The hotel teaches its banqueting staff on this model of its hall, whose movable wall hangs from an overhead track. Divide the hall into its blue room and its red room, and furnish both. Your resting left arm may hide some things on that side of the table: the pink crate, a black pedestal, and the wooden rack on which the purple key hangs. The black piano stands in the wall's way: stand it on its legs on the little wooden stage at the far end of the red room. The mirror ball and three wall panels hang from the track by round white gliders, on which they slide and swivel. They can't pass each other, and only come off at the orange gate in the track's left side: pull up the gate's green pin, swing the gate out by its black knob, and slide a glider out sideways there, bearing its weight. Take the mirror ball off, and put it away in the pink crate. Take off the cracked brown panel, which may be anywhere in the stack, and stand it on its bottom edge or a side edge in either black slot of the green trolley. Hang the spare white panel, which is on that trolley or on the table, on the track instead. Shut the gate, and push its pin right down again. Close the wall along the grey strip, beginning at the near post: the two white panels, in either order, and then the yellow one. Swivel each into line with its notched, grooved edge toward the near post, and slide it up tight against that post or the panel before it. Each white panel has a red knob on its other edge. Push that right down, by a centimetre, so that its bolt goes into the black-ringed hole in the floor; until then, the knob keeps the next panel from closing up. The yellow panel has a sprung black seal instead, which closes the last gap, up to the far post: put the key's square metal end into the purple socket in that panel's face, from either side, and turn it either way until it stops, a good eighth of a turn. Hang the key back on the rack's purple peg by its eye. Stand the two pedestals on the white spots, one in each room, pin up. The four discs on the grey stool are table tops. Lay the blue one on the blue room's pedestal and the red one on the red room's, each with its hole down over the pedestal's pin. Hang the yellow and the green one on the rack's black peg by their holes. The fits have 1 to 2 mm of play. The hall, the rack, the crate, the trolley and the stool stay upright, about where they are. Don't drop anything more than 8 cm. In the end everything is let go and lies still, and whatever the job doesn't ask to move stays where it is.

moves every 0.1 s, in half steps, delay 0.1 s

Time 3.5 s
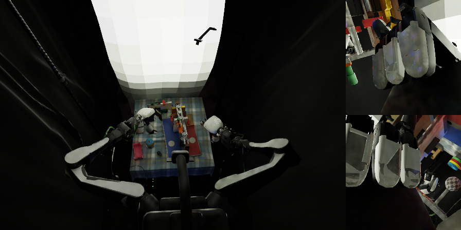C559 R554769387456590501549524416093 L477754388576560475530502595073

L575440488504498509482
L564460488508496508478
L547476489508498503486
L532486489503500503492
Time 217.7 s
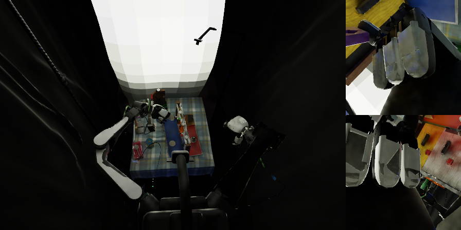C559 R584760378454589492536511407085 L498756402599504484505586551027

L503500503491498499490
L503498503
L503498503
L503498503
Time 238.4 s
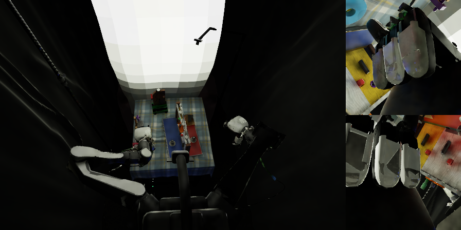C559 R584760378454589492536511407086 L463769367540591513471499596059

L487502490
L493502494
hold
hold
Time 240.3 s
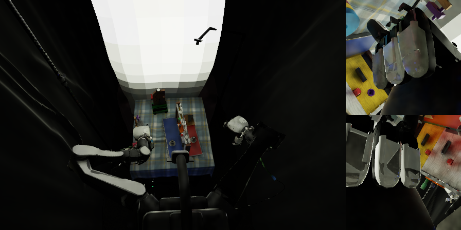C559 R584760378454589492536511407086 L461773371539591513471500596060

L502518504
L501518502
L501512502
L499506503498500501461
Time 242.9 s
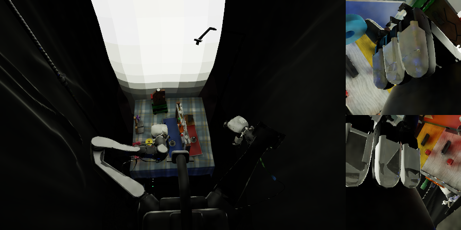C559 R584760378454589492536511407086 L488771373540591508479500598041

L538498502
L532500499
L526502500499504498490
L522502500
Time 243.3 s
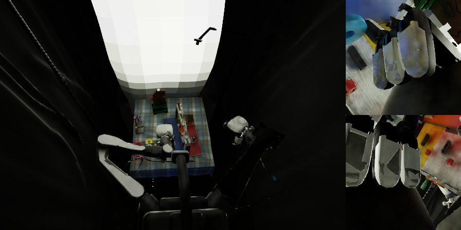C559 R584760378454589492536511407086 L493771373540591508480499598041

L518502501
L518502501
L519502499
L515500500501502502490
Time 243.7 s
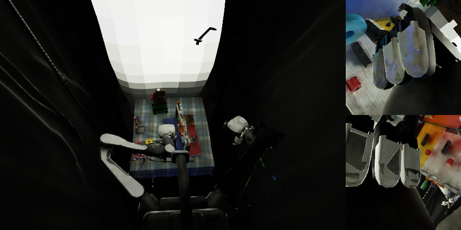C559 R584760378454589492536511407086 L496772373540591508481500598041

L511500500
L504500500
hold
hold
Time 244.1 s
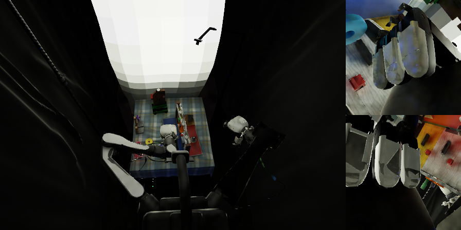C559 R584760378454589492536511407086 L498772373540592507482500598041

hold
L497508499
L497516499
L499516498
L498518496
L501516497
L501512497
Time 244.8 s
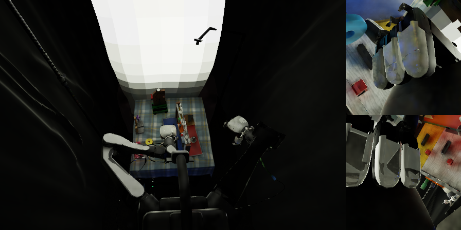C559 R584760378454589492536511407086 L498774373540591508482499598041

L501514497
L502516499
L500512500
L502506499
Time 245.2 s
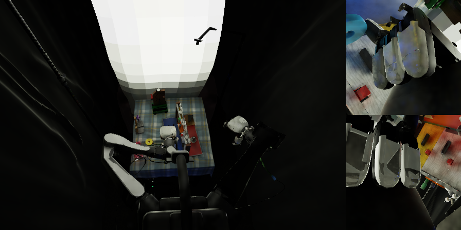C559 R584760378454589492536511407086 L497777373539592508482499598041

hold
hold
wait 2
L500502500500500500528
L500500500500500500528
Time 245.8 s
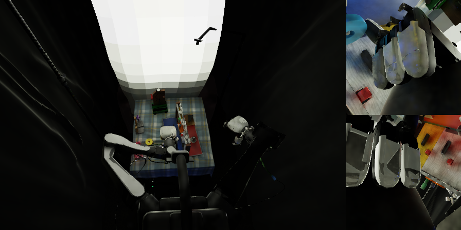C559 R584760378454589492536511407086 L498777373539592508482499598042

L497474497500500500520
L491450495501500497512
L476448495503502492508
L455460495505502491506
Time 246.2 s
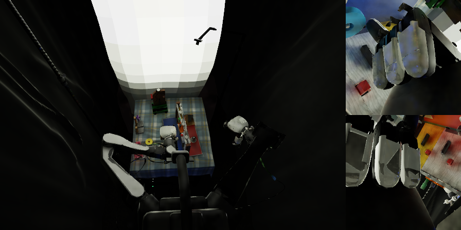C559 R584760378454589492536511407086 L497773372541591507483500599058

L429484491504504488505
L413502484505504485500
L404512482503504486500
L396510480500502489500
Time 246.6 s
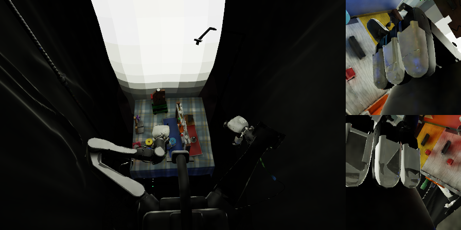C559 R584760378454589492536511407086 L489769371553585509488497599059

L396508480500502489500
L410504486501502493500
L405504486498502496500
L409500490500502494500
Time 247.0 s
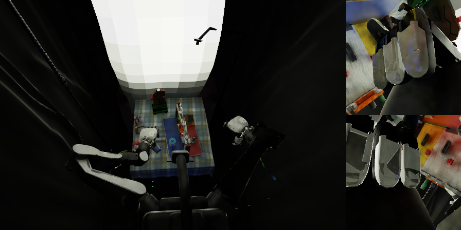C559 R584760378454589492536511407086 L475770368563578508491498600060

L425504492
L428506498499498503500
L445502497500502496500
L448506494497502499500
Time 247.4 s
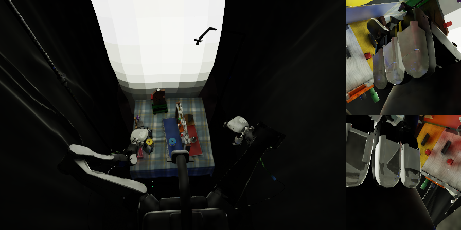C559 R584760378454589492536511407086 L465770366568573506493498600060

L453506496499500503500
L463504500501500502500
L471504499500500500500
L474504500499500498500
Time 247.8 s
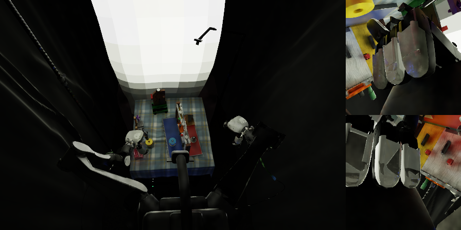C559 R584760378454589492536511407086 L459771364570572504495500600060

L474504500
L477504501500502500500
L478504500
L481504501
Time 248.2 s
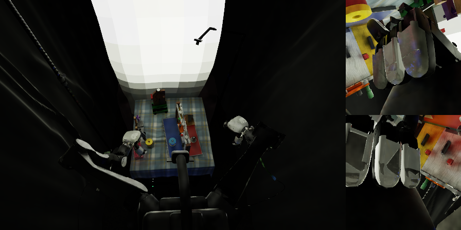C559 R584760378454589492536511407086 L456772364571570502496501600060

L486502502
L494500500
hold
hold
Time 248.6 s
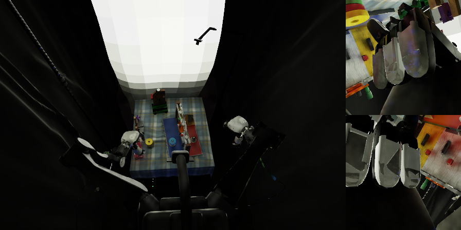C559 R584760378454589492536511407086 L454772364571571502496501600060

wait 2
L514504518501500497500
L527508532
L528506531
L530508524
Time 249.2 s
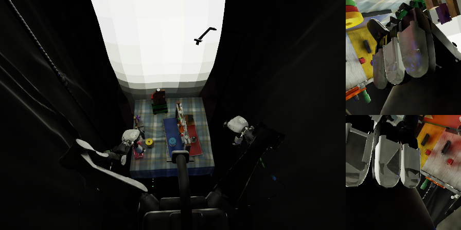C559 R584760378454589492536511407086 L455773367570571503495500600060

L526512520
L523512519
L521510515
L517508510
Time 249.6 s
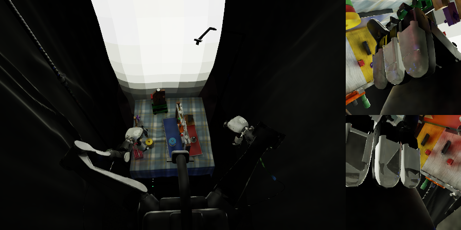C559 R584760378454589492536511407086 L458775371571571503496500600060

L513510505
L512512502
L511514500
L510516498
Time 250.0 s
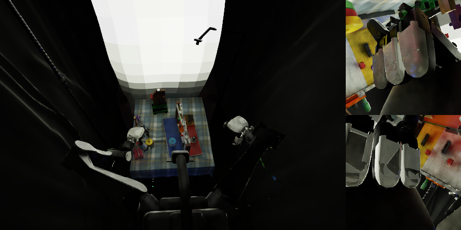C559 R584760378454589492536511407086 L460777372571570503496500600060

L506512500500500500462
L504506500500500500462
L502502499500500500472
L502500499500500500486
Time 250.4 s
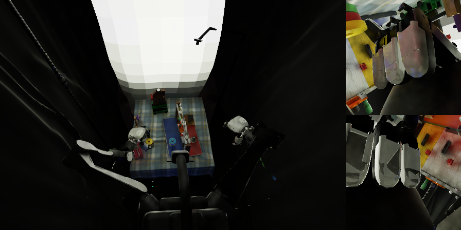C559 R584760378454589492536511407086 L461778372571570503496500600042

L502500499500500500486
L502500499500500500486
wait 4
L501480502499500507490
L504458505498500512490
L505458507497504519490
L507462512497504523490
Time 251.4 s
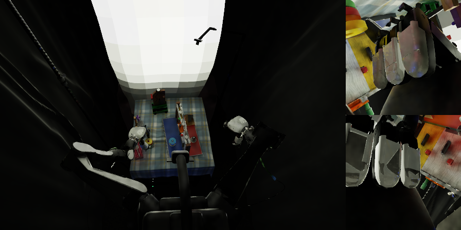C559 R584760378454589492536511407086 L461776372565576501496502600042

L506474515495504524490
L511478517495508519490
L510486520495508519490
L510488524495506519490
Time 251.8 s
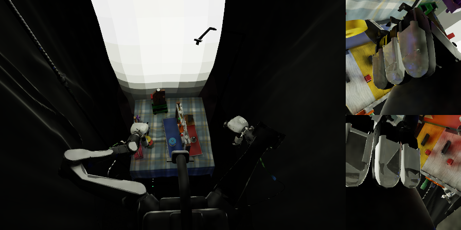C559 R584760378454589492536511407086 L459772375546589494499507600042

L512490528493506520490
L512492530493506520490
L513492531492506523490
L511492532490506528490
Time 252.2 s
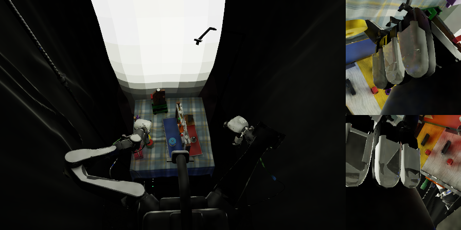C559 R584760378454589492536511407086 L459772378531594487502513599042

L514494533488506529490
L516496532488508529490
L514500533486508530490
L511502532486506530490
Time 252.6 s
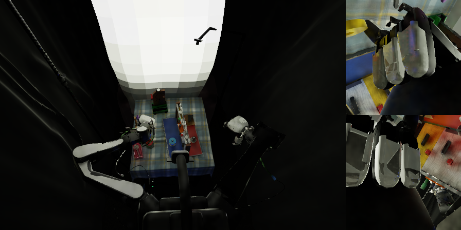C559 R584760378454589492536511407086 L458772382508597476503523597041

L512504534485506530490
L511506532485506530490
L514504533485506530490
L513504531483508531490
